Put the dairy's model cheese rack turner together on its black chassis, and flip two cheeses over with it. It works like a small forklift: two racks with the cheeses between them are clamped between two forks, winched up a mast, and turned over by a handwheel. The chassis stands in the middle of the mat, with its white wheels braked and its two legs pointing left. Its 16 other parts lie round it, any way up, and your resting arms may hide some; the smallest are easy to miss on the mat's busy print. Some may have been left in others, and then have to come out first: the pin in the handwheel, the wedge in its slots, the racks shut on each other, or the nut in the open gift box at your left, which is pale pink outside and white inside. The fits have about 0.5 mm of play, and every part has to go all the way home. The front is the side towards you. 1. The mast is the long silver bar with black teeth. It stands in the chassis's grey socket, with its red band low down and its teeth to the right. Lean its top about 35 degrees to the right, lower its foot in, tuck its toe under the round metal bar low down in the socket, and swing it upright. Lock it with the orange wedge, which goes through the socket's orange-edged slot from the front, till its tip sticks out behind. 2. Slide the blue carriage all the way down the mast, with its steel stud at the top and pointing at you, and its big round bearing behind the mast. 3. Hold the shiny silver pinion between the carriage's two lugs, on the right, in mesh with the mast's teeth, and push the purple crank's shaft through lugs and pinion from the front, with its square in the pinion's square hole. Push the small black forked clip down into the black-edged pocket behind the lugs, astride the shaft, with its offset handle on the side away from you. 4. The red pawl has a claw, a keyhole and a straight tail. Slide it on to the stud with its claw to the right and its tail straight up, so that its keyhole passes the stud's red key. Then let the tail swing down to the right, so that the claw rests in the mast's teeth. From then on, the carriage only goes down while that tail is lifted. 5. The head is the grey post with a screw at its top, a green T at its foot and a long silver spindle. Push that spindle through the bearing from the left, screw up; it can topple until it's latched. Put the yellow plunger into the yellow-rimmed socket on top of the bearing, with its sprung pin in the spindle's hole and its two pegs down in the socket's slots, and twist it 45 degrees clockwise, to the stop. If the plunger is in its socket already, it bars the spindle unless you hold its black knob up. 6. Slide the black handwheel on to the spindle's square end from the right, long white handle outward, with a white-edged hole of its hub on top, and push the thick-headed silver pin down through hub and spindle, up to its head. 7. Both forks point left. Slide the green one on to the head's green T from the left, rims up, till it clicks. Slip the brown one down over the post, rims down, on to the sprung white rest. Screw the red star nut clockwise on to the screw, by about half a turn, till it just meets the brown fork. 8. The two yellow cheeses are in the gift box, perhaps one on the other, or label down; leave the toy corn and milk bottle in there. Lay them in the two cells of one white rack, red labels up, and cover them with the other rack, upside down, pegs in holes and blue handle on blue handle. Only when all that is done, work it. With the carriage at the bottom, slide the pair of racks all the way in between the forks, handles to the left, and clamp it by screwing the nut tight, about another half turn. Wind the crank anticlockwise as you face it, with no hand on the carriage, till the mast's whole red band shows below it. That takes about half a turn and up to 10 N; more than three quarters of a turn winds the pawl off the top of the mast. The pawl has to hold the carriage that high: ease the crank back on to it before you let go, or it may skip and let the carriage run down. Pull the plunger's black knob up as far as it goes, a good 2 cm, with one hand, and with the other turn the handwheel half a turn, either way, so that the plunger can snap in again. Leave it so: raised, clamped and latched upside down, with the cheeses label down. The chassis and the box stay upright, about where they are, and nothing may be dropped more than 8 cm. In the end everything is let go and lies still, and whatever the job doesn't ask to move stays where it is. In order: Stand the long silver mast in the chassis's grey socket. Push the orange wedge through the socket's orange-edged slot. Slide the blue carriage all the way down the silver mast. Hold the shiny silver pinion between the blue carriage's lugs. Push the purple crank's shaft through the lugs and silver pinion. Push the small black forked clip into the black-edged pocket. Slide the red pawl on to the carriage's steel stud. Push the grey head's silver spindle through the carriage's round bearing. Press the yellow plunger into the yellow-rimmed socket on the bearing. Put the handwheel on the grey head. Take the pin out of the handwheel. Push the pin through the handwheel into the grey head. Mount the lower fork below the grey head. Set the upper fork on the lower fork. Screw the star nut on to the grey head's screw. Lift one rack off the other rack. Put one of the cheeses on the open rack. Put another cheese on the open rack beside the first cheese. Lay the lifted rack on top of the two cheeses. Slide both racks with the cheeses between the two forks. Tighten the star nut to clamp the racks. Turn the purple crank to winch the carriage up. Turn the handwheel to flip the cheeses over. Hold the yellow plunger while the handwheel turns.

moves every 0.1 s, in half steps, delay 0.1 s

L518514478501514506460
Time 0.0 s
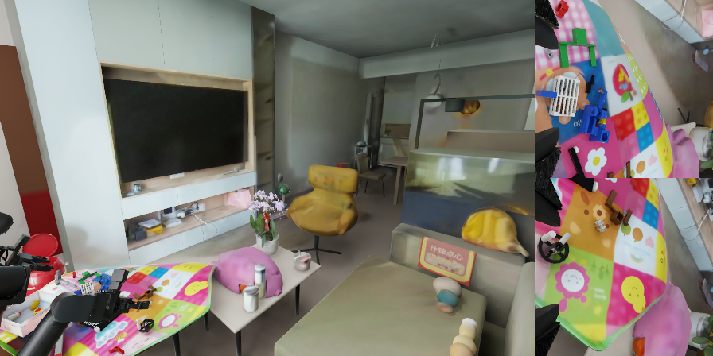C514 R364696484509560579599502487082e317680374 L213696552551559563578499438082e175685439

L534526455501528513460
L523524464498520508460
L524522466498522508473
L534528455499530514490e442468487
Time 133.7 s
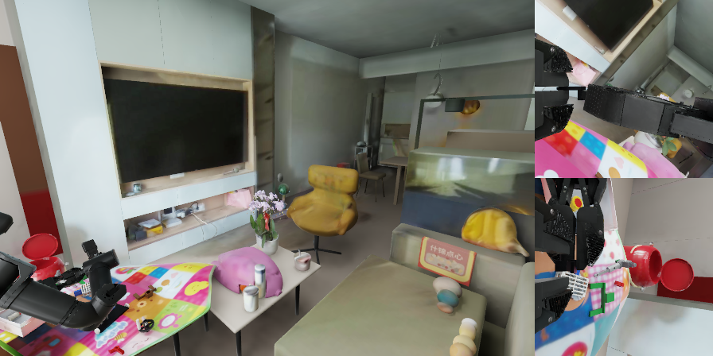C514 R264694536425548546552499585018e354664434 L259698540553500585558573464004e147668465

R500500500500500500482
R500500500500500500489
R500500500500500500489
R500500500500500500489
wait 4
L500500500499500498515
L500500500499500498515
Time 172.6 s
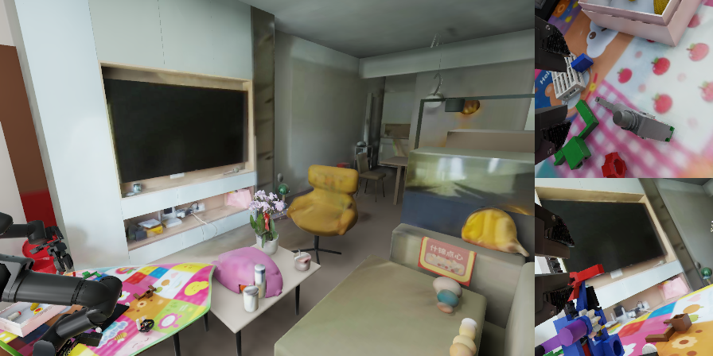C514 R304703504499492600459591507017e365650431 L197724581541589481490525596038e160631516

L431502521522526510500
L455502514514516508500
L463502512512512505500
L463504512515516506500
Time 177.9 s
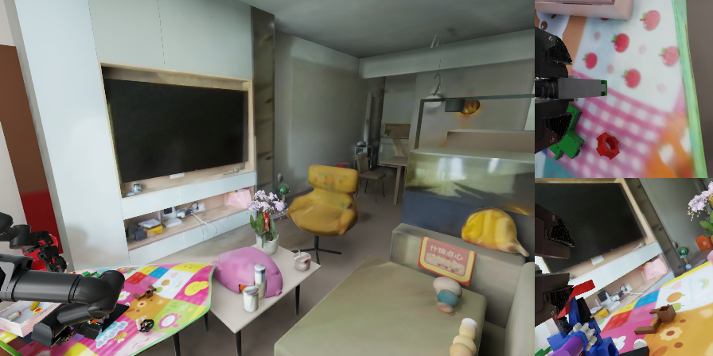C514 R310698507507512599452588493017e371641428 L195727576532595503500497600022e145626505

R503478514492504507500 L542496472503492498490
R503482514492506507500 L540498473503492498490
R503490514484510512500 L547500466506486499490
R502480524487510514500 L567502453505486497490
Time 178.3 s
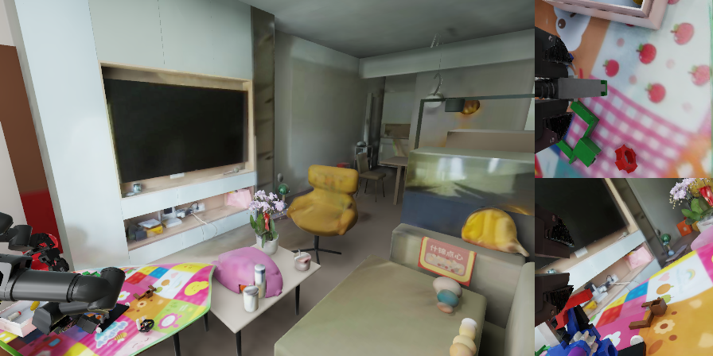C514 R312696509512523597446583487017e372638427 L205726570532594510491492599022e143625503

R501484518493506508500 L542502469502492499490
R502488515492506507500 L541502470502496499490
R502492515485510511500 L553500468503494498490
R500482525487510514500 L571502451502496496490
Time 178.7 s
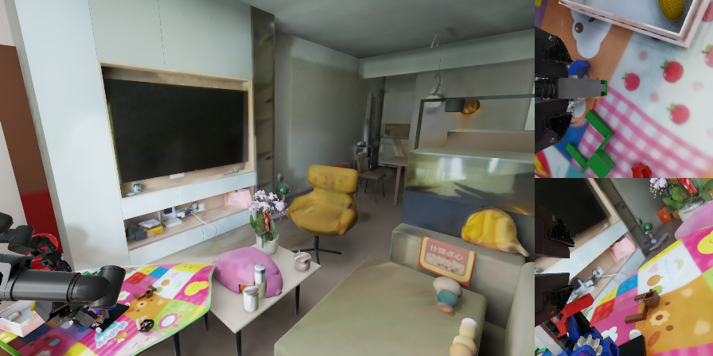C514 R313695511516534593439577483017e372636429 L214726564532594515484490598022e143625503

R497482520493506508500 L542502469
R501484518493506508500 L541502467498508497490
R502490520488508511500e498494513 L552502466498512497490
R505484525486512512500 L568502454497514495490
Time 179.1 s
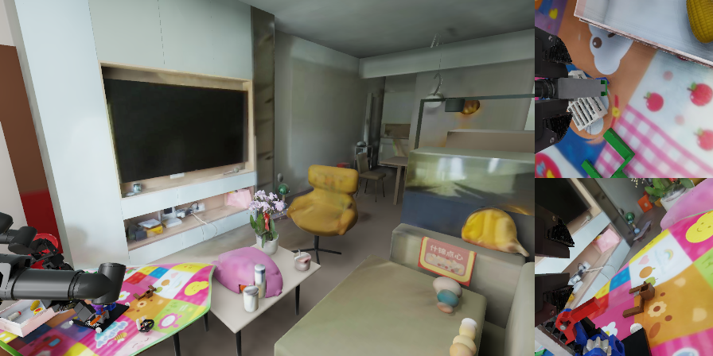C514 R313693515519543588432571480017e372634432 L224726558534593515487489599022e145626505

R501488518492508507500 L543502471498508497490
R503484521494506506500 L541502470498512497490
R504494519485508511500 L553502463496518498490
R504484528486510512500 L567504453494524494490
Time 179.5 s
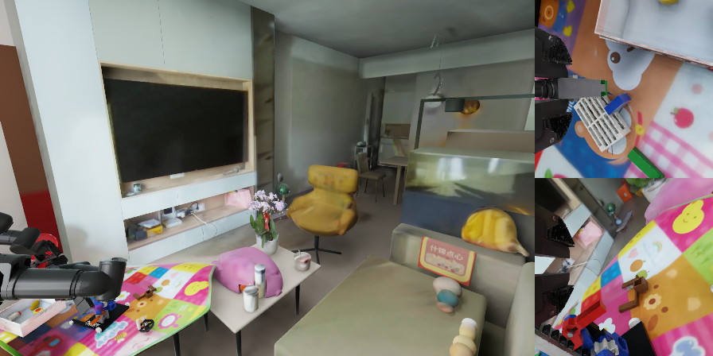C514 R314692517521553582426564478017e371632435 L234726551538592509496492600022e147628507

R502486520493508508500 L543504471497516495490e513518506
R503486521493508508500 L539502471496514498490e513520506
R503492517484510512500 L553504460495520496490
R506484527486512512500 L567502453493524492490
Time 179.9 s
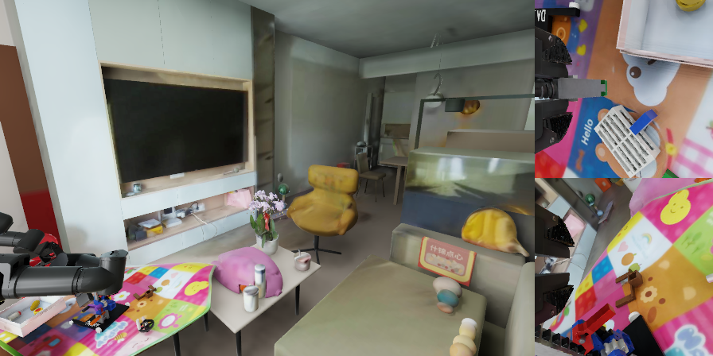C514 R314691520522563575420555477017e371628439 L244726545542591502509494599022e151631510

R508484530483514514500 L562508456491522492490
R505486529479516516500 L561512458491522492490
R507482528488510511500 L543510471494516494490
R501490522486512512509 L533526477495510496490
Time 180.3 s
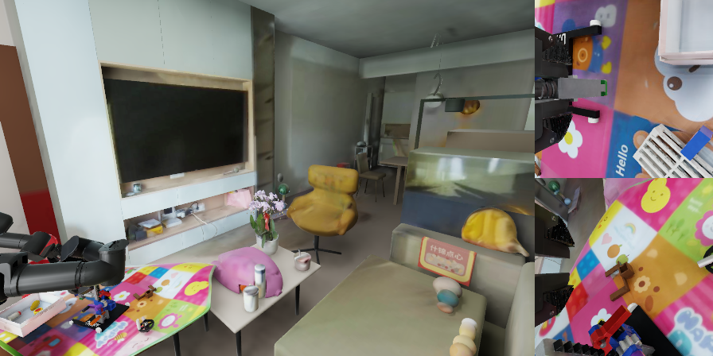C514 R315689524521574564413544478017e369624444 L256727537546588491523498597022e157635513

R496500514478518515509 L530544481495508496490
R492500518479522516507 L521534481496504498490
R489504513479524516500 L506514490
R484508509478524515500 L501502497
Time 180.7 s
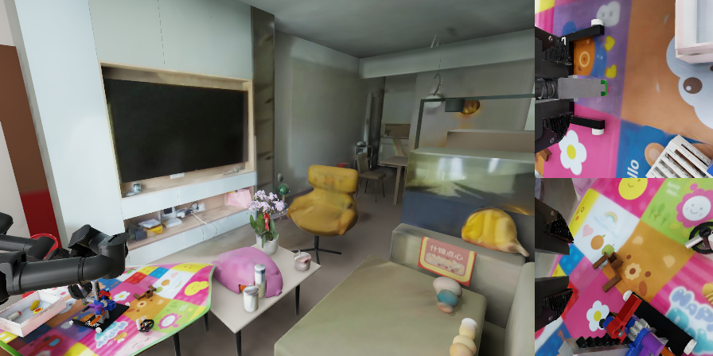C514 R313690525519586547405529486025e365622450 L259732535548587488525499597022e160637514

R482510508478524515500e476508534 L502502496
R483514507477526516500e476510530 L502502496
R482516505478526517500 L502502496
R482514505478524517500 L501500497
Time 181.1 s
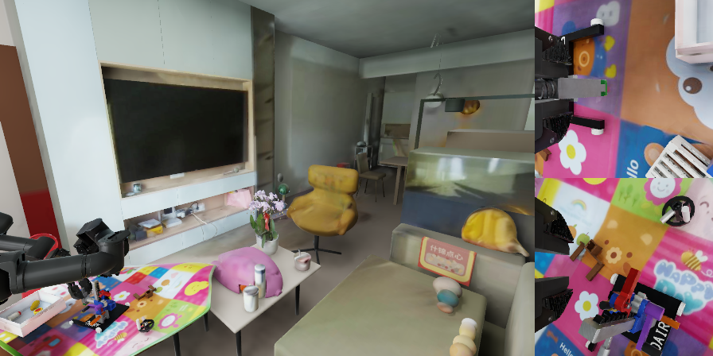C514 R309693526515595528401516499025e360623456 L259732535548587488525499597022e160638514

R483514503477524516500
R480524505477524516500
R474532503477524516500
R472544500477522513500
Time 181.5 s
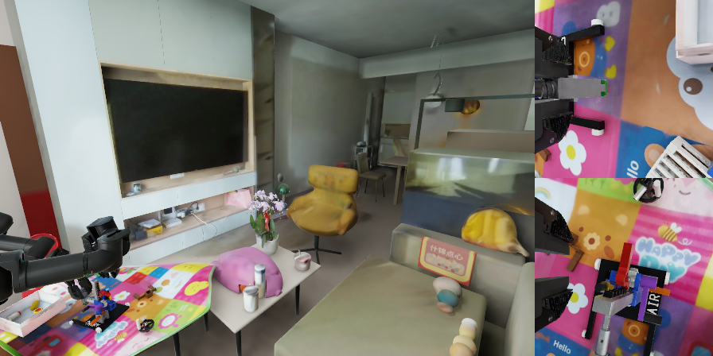C514 R304697526506599509401505514025e356625461 L260732535548587488525499597022e160638514

R475546500483516510500
R478542498486512508500
R487524501491506505500
R491520500495502503500
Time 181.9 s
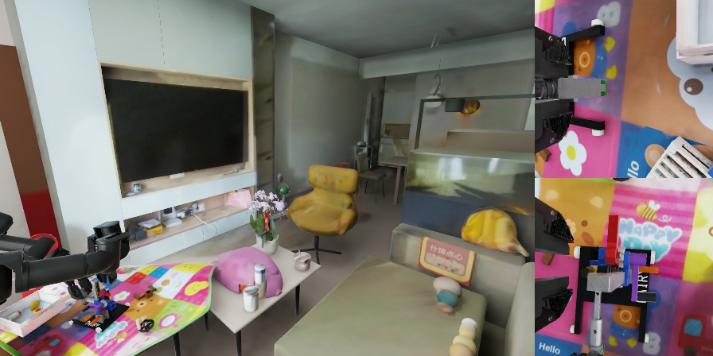C514 R300705526501600499403501523025e351628465 L260732535548587488525499597022e160638514

R493522499497502502500
R492524498
R493518499497502502500
R493514499
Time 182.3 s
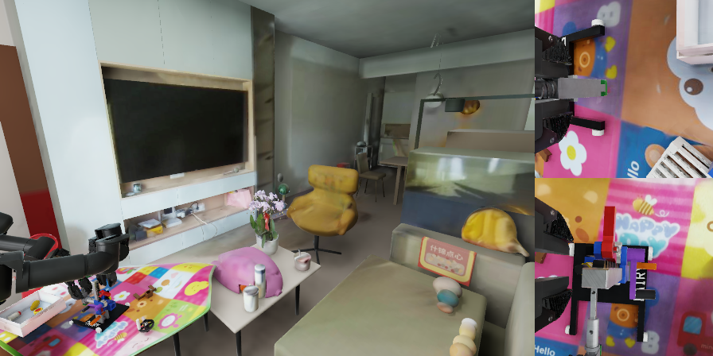C514 R299708526500600497403500524025e350630466 L260732535548587488525499597022e160638514

R495514498
R495512498498502501500
R493512499
R493512499
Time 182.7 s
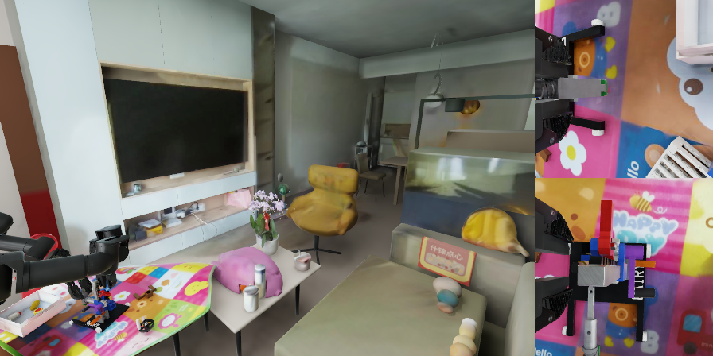C514 R299711526499600496403500525025e349631466 L260732535548587488525499597022e160638514

R495510498
R497504499
hold
hold
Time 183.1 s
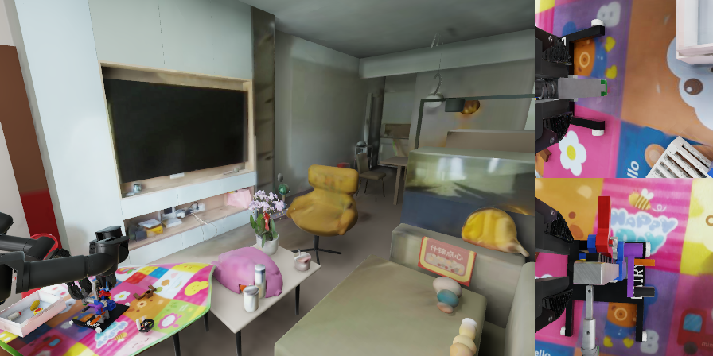C514 R298712526499600496403500525025e348632466 L260732535548587488525499597022e160638514

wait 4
R500514500 L503502498
R502526499500502500500 L508504498
R502530495 L518502495
R500526496 L524500493
R499524498 L527500494
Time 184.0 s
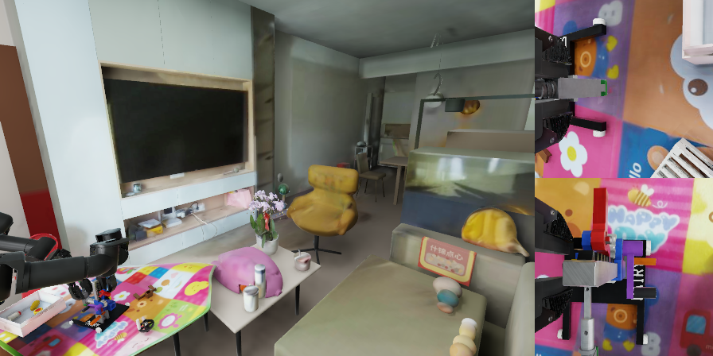C514 R298717525499600496403500526025e348634466 L262732534548587488525500597022e162638515

R499524498 L525500495
R501516497497500499475 L514500497
R501506497497500499475 L506500499
R502500499500500500483
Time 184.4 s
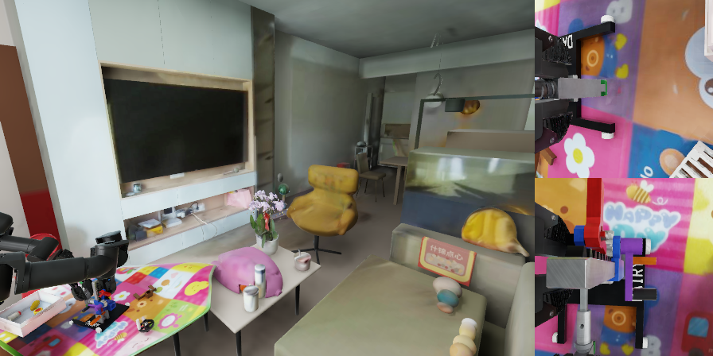C514 R298720525499600495404500526014e347635466 L265732533548587488525499597022e164639516

R502500499500500500487
R502500499500500500487
R502500499500500500487
R502490499500504500490
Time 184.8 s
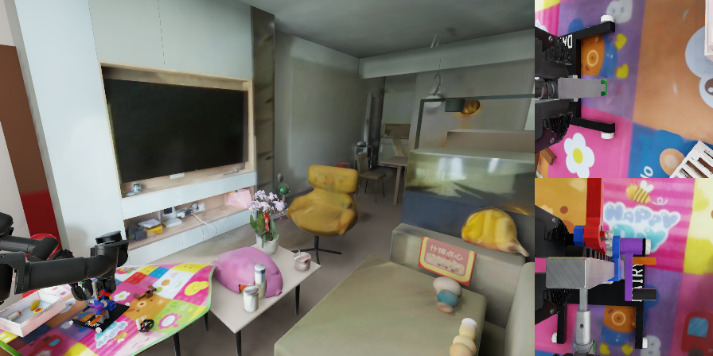C514 R298720525499600495403500526014e347635466 L265732533548587488525499597022e164639516

R500484500500508500490
R498480501500508500490
R497484502
R498488501
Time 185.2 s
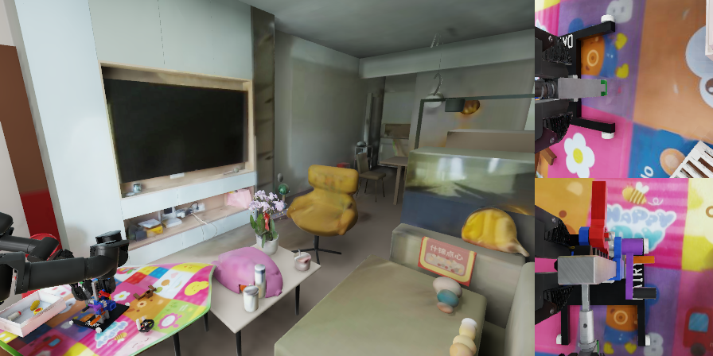C514 R298718525499600495405501531014e348635466 L265732533548587488525499597022e164639516

R498486501
R498484501
R497484502
R498484501
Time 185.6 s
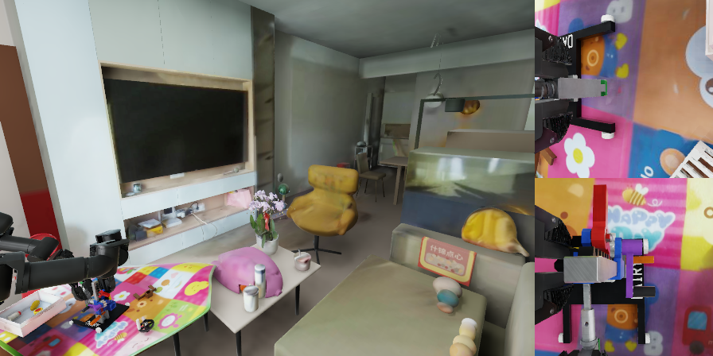C514 R298716525499600495405501531014e348634466 L265732533548587488525499597022e164639516

R498488501
R498492501
R498496501
R498496501
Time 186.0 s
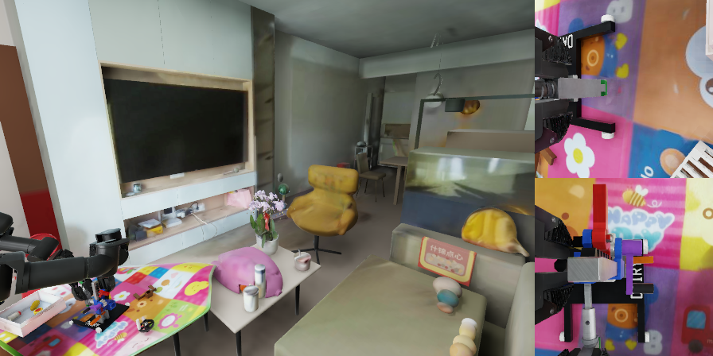C514 R298714525499600495405501531014e349633466 L265732533548587488525499597022e164639516

R497496502
R497496502
R498496501
R498496501
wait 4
L509494500502504499490
L517490502504508500490
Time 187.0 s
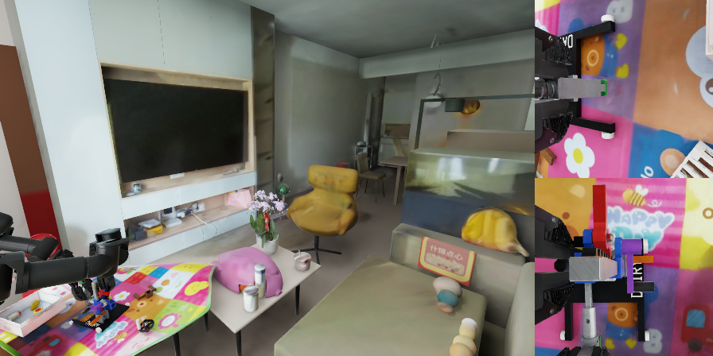C514 R298714525499600495405500531014e349633466 L266732533548587488526499597022e165640516

L527492499
L525496495
L522498494
L513498499
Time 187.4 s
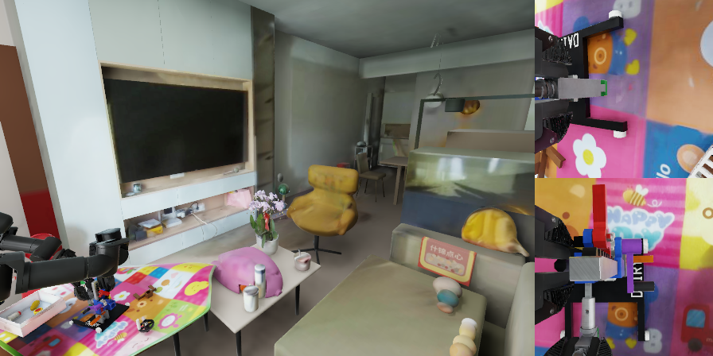C514 R298714525499600495405500531014e349633466 L270731532547587488529498596022e168640518

L511498499
L511498499
L512498498
L512498498
